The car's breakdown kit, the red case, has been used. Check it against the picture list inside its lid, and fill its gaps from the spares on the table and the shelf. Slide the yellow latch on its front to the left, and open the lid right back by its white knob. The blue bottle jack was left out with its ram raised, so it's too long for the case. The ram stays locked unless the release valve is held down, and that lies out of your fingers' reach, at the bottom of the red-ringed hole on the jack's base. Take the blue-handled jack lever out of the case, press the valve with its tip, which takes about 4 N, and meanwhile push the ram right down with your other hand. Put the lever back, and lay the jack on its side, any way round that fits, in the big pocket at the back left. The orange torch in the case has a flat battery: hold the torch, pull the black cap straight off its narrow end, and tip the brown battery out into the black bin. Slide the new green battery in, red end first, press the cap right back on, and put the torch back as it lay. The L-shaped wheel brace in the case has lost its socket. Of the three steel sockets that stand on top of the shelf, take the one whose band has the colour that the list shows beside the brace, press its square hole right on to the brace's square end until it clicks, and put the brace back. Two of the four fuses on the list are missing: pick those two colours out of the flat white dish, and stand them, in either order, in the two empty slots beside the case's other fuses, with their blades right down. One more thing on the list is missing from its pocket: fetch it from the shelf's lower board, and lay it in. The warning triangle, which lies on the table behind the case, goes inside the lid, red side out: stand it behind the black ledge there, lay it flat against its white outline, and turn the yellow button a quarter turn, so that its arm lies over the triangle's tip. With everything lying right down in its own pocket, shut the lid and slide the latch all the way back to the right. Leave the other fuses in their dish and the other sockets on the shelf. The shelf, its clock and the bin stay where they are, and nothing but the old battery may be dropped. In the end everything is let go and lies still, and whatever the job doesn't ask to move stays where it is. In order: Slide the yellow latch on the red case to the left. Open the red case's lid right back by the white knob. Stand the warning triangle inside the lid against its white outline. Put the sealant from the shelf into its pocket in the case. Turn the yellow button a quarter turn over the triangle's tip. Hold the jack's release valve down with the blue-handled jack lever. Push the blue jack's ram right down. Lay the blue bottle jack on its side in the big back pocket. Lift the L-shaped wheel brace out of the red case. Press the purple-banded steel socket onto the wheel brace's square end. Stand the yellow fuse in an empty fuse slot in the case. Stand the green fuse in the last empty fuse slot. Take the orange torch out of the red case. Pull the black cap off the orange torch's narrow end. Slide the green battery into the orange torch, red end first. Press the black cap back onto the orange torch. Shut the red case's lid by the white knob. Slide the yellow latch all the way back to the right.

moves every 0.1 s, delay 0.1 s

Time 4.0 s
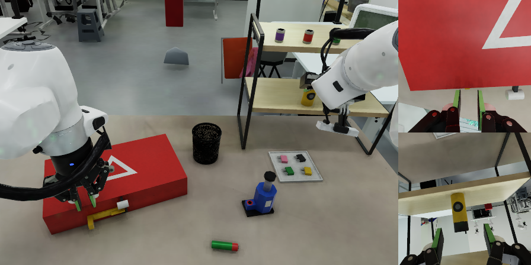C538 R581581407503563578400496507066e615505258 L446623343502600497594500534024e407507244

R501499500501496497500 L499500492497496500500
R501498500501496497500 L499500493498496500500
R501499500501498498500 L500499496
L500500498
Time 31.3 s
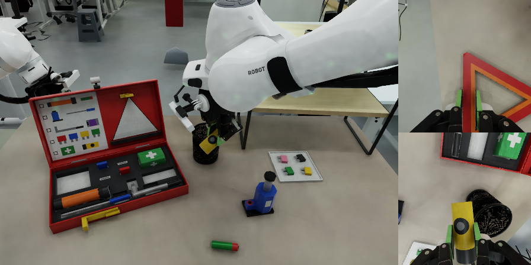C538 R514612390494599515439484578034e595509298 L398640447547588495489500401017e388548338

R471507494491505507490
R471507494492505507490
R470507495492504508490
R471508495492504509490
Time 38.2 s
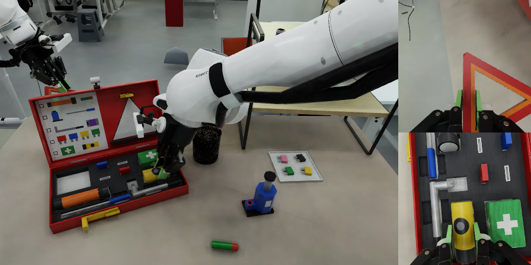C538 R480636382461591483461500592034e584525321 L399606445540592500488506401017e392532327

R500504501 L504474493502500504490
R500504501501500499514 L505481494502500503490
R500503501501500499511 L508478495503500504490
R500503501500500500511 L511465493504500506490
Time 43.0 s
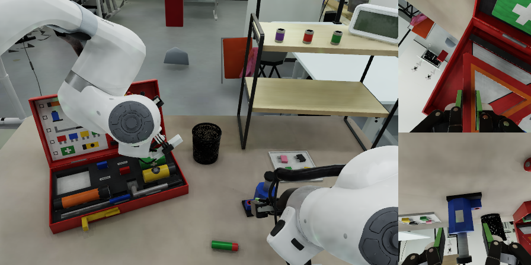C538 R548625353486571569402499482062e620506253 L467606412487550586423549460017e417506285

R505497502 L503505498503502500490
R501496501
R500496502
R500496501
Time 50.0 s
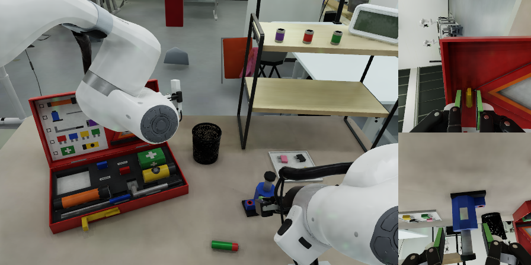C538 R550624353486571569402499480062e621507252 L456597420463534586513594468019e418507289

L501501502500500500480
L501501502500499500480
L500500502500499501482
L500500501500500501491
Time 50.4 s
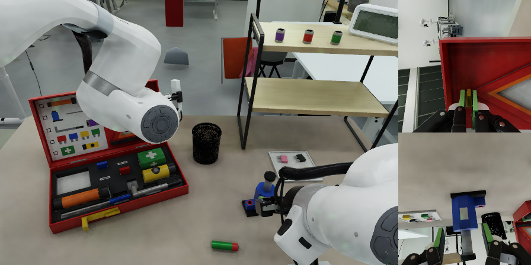C538 R550624353486571569402499480062e621507252 L456598421463534586513594468006e418508290

L501500501500500500494
L501500501500500500494
L501500501505495488494
L501500501510490476494
L501500501515486465494
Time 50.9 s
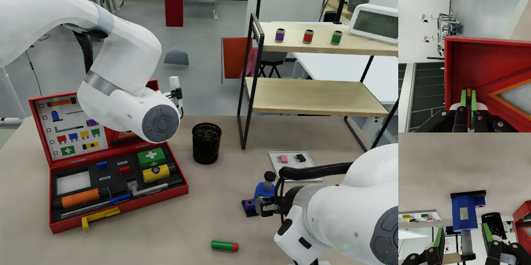C538 R550624353486571569402499480062e621507252 L456598421462534586532592477006e418508290

L501500501517484458494
L501499501518483456494
L500499501518483455494
L500499500518484457494
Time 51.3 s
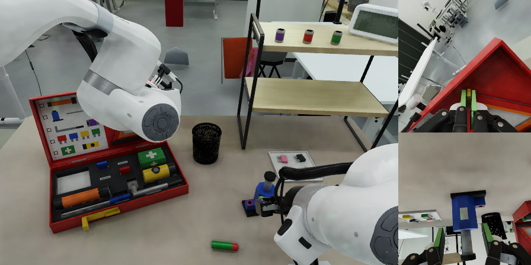C538 R550624353486571569402499480062e621507252 L456598421462535586582555514006e418508290

L500499500517485459494
L500499500515487466494
L499499500512489471494
L499499500507494485494
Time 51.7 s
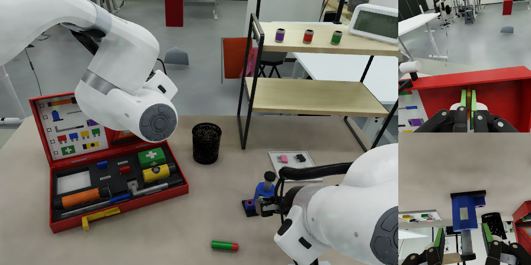C538 R550624353486571569402499480062e621507252 L456598421463535586592501540006e418507289

L499499500502499497494
hold
hold
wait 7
L499499499500500500514
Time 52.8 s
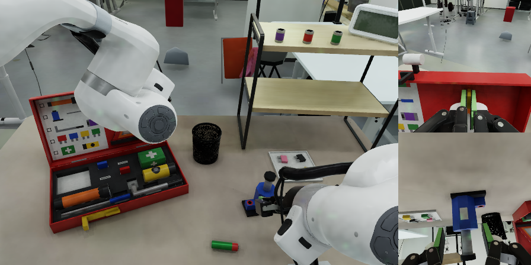C538 R550624353486571569402499480062e621507252 L456598421463534586592498540006e418507289

L500499499500500500514
L501499498500500500514
L502502498500500500506
L505499488
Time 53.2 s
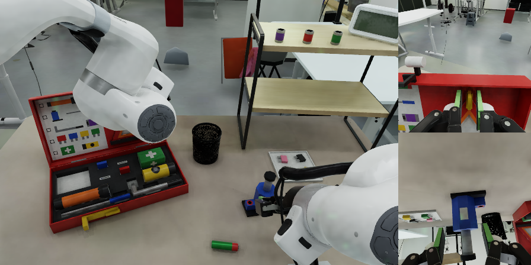C538 R550624353486571569402499480062e621507252 L456597421463534586591498540020e418507287

L509494478
L506496469498495496500
L499501470497490492500
L493510476495487490500
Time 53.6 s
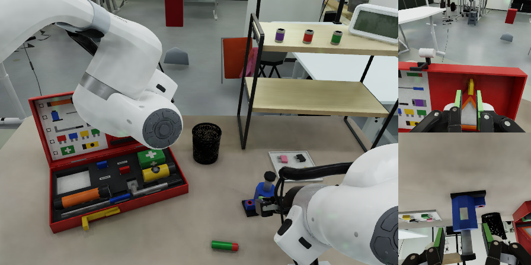C538 R550624353486571569402499480062e621507252 L457595411459537583588493547020e418506281

L492513477495486489500
L492514476495485488500
L493513476495485489500
L495514476494484489500
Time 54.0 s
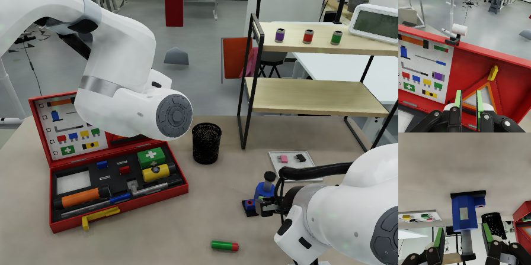C538 R550624353486571569402499480062e621507252 L454600402450549571574482565020e419505278

L496516476494484489500
L499515476494485489500
L499516476493485490500
L501516475493484491500
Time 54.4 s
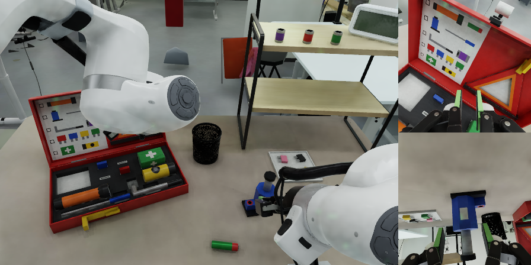C538 R550624353486571569402499480062e621507252 L452606392444563554554477581020e419505278

L502517476493484491500
L505519475493484492500
L505519475493483492500
L507517475493483493500
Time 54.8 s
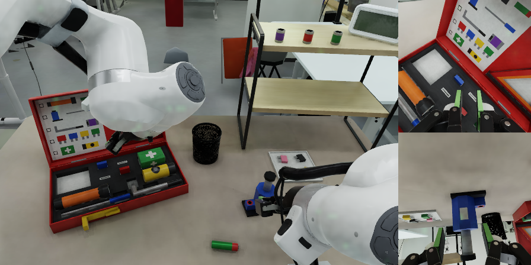C538 R550624353486571569402499480062e621507252 L452613382441573535529480593020e420506280

L508518475492483493500
L508518475492483494500
L508517476493483495500
L506510486496490497500
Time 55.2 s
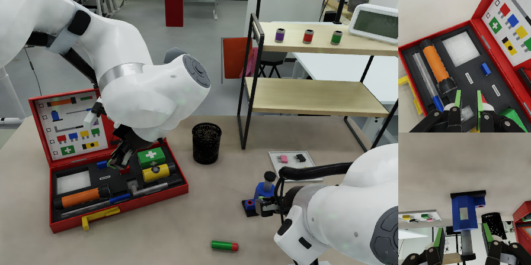C538 R550624353486571569402499480062e621507252 L454620372442581513504487599020e420507285

L505508487497492498500
L505508486497490497500
L505510484496490497500
L505507490497493498500
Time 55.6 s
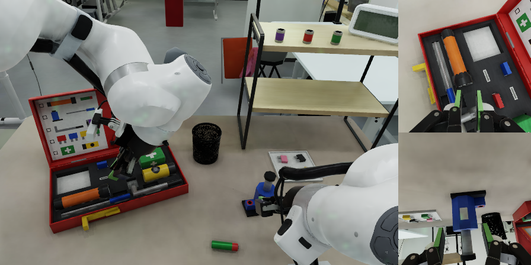C538 R550624353486571569402499480062e621507252 L456623366444583502490491599020e421507288

L503505491497492499500
L504504491496490498500
L504505492496489498500
L503504495497492498500
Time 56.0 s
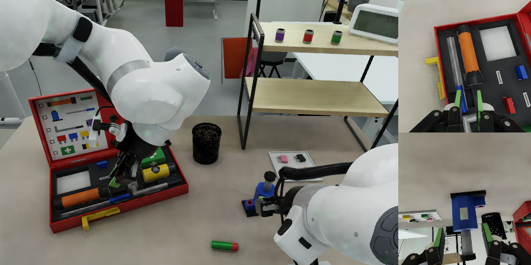C538 R550624353486571569402499480062e621507252 L456624363446584492477495597020e421508290

L503503494497490498500
L503503493496486498500
L502503494496488498500
L503503498498495498500
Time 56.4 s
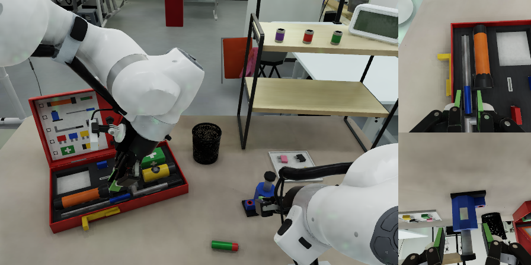C538 R550624353486571569402499480062e621507252 L456625361450584480461499592020e421509293

L503501498
L503500499
L502502499
L502502499
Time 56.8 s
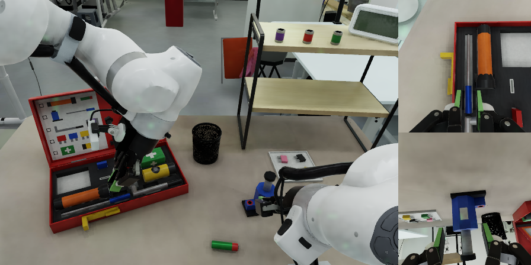C538 R550624353486571569402499480062e621507252 L456625360451585479460499592020e421509293

L502502500
L501501500
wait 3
L501508500
L500515500
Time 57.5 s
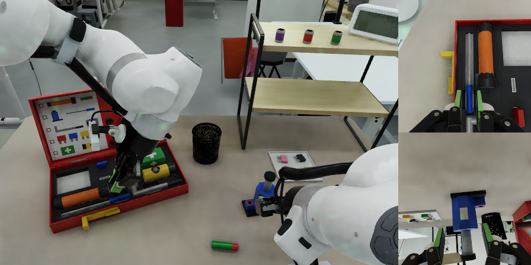C538 R550624353486571569402499480062e621507252 L457626360451585479460500592020e421510294

L500519501
L499515501
L499509501
L499508501
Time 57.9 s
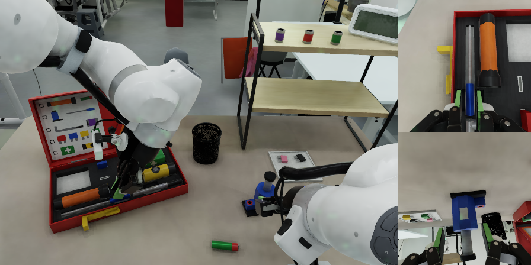C538 R550624353486571569402499480062e621507252 L457632360452585479460500592020e422511298

L499508501
L499508501
L499508501
L499506501
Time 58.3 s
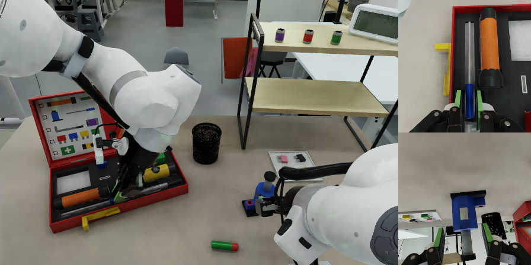C538 R550624353486571569402499480062e621507252 L457635360452585479460500592020e422511299

L499504500
hold
L500500500500500500480
L499501500500500500480e506500496
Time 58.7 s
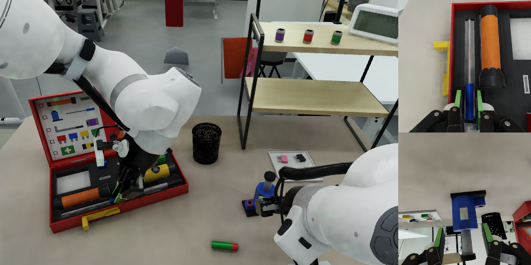C538 R550624353486571569402499480062e621507252 L457636360452585479460500592018e422512299

L499501500500500500482e506500496
L500500500500500500488
L500500500500499500488
L499500501500500500488
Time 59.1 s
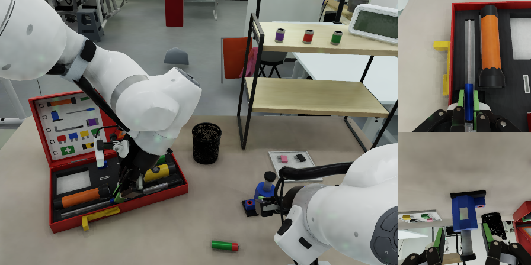C538 R550624353486571569402499480062e621507252 L457636361452585479460500592012e423512299

hold
hold
hold
hold
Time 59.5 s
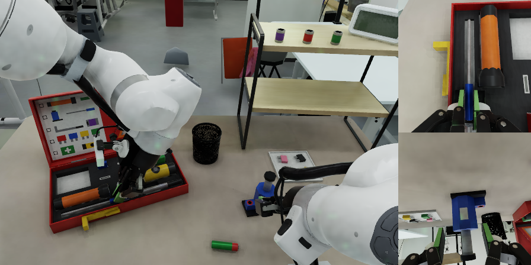C538 R550624353486571569402499480062e621507252 L457636360452585479460500592012e423512299

hold
hold
L500484500
L500467500
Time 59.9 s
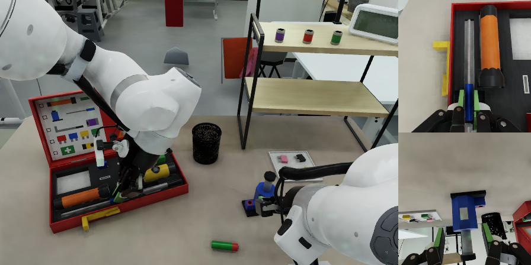C538 R550624353486571569402499480062e621507252 L457636361452585479460500592012e423511297

L506456499500501496490
L512459498499503492490
L519475497499504487490
L523482497500505484490
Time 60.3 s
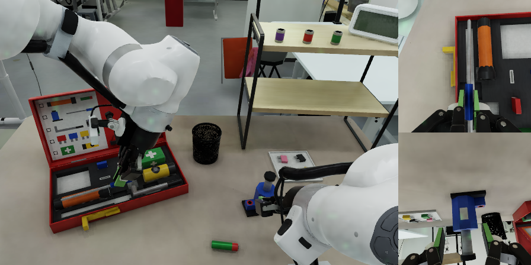C538 R550624353486571569402499480062e621507252 L462620361460590481464504593012e420507288

L527487497500506482490
L526486496500506483490
L526486498500506483490
L526487498500506482490
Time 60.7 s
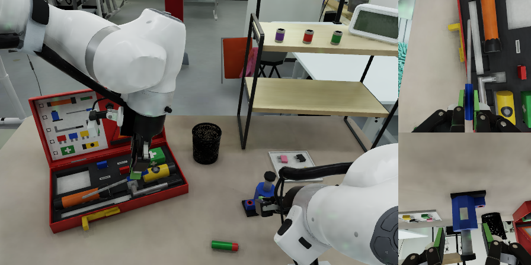C538 R550624353486571569402499480062e621507252 L473614361483597485475511596012e418505280

L526488496500506482490
L527488497500506482490
L529488497500507483490
L529489497500507482490
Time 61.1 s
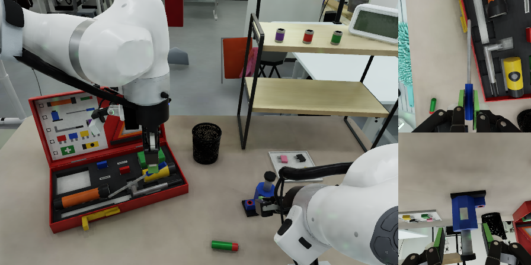C538 R550624353486571569402499480062e621507252 L485609361507599486487515598012e416504275

L528490497500506482490
L528490497500506482490
L529490496500506483490
L531491496500506482490
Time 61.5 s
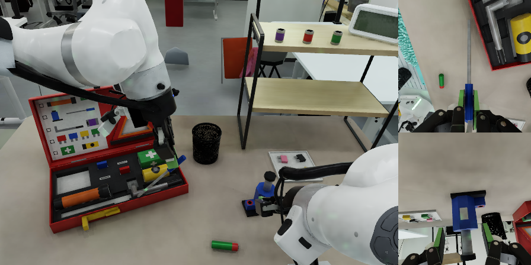C538 R550624353486571569402499480062e621507252 L495605361527595486498515599012e415504273

L530493497500506482490
L530493498500506482490
L531494498500507482490
L532493498500507482490
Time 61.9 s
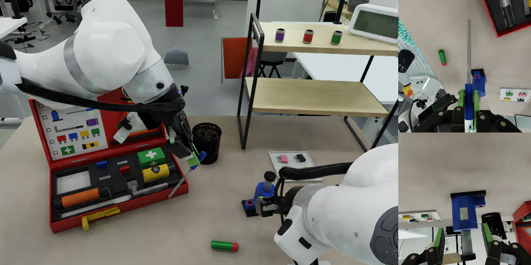C538 R550624353486571569402499480062e621507252 L507602360549585483511513599012e415504275

L532495498500506482490
L533495498500506482490
L533496498500507482490
L532496499500507482490
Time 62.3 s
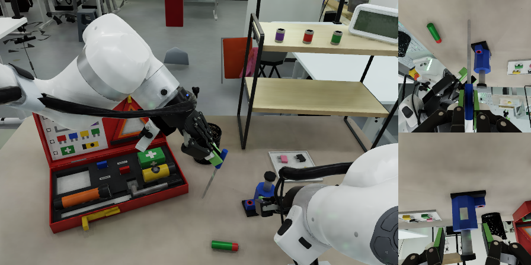C538 R550624353486571569402499480062e621507252 L521600360569569478524507597012e418506282

L529496499499506484490
L525497498499504487490
L521497498500503491490
L512497498500502495490
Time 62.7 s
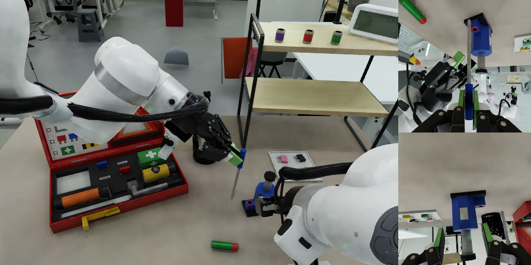C538 R550624353486571569402499480062e621507252 L531600360579555473531501595012e421507288

L510498498
L510498499
L512499499500501498490
L511499499
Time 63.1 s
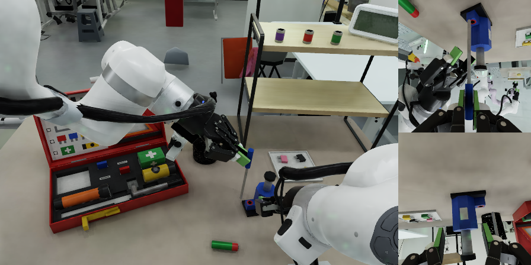C538 R550624353486571569402499480062e621507252 L534600360580554473532501595012e422508290

L509499499
L510498498
L510499499
L508499499
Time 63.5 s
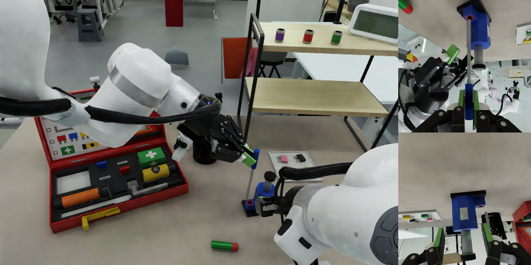C538 R550624353486571569402499480062e621507252 L537600359580553473532500595012e423509291

L504498499
L502498499
L502498499
L502498499
L502498499
L501499499
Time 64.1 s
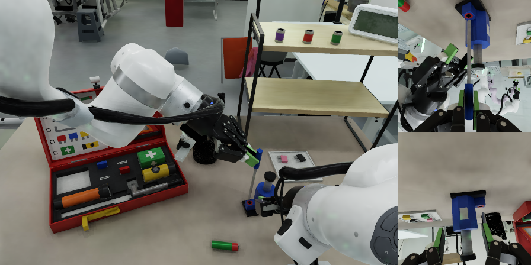C538 R550624353486571569402499480062e621507252 L538600359580553473532500595012e423509292

L501499499
hold
R500485500500500500460 L501503499
R499470499500500500460 L501507500499500499490
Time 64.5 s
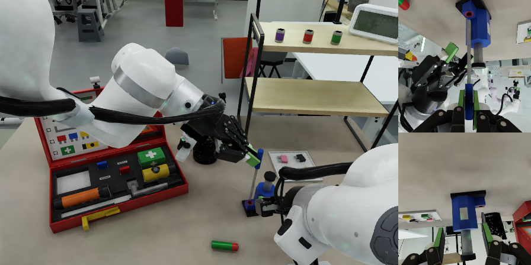C538 R549623354486571569402500481058e623508250 L538599359580553472532500595012e424509292

R500469498500500500460 L501508500
R501476497500500499460 L500507500
R500479502499501499460 L500505500
R498474505500500500469 L500505499
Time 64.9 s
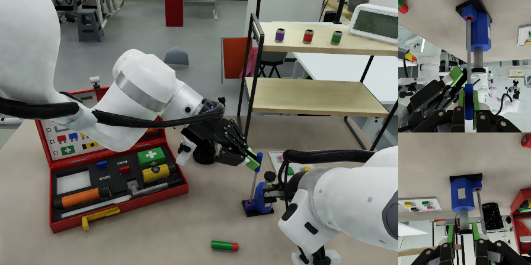C538 R549611354486570570402500481022e631511243 L538602359581552472532501595012e424510294

R500487501500500500478 L500505500
R500497505500500500488e503497508 L500504500
R499501510e494493514 L500505500
R497500514 L501506500
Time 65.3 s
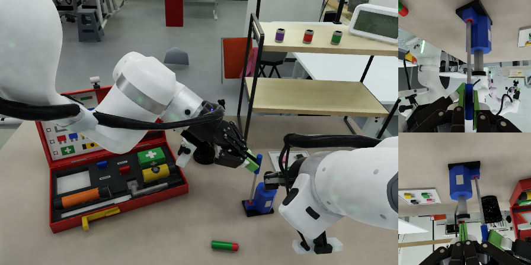C538 R549607356486570570402500481000e634512243 L538604359581552472532501595012e424510294

R497500511 L501505500
R499501508 L500504500
R499502506 L500504500
R498503506 L500505500
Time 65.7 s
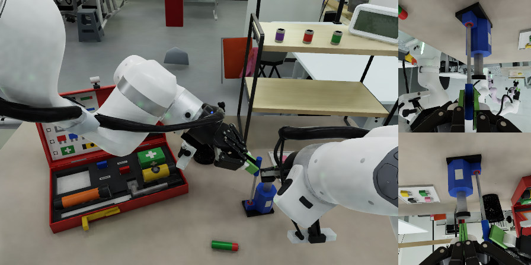C538 R548608360486570570402500481000e630509248 L538605359581552472532501595012e425511295

R498503507 L500505500
R499503505 L500506500
R499502503 L500506500
L500505500
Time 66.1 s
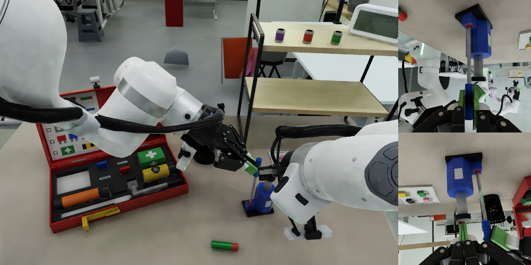C538 R547609362486570570402500481000e628508250 L539606359581552472532501595012e425511295

L500505500
L500505500
L500505500
L500505500
L500505500
L500505500
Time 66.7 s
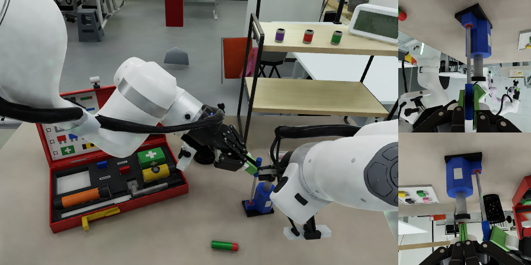C538 R547609362486570570402500481000e626508251 L539606359581552472532501595012e425511295

L500505500
L500505500
L500505500
L499505500
L499505500
R500505500 L499505500
R500510500 L499505500
R500514500 L499505500
R500512500 L499505500
R500514499 L499505500
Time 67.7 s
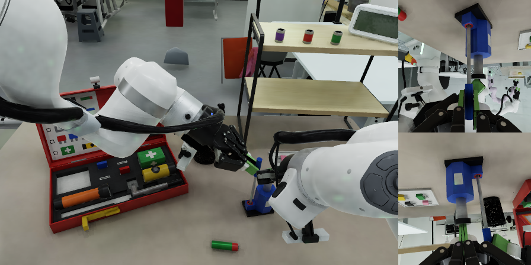C538 R547613362486570570402500481000e624507253 L539606359581552472532501595012e425511295

R500515499 L499505500
R500514499 L499505500
R500512499 L499505500
R500509499 L499505500
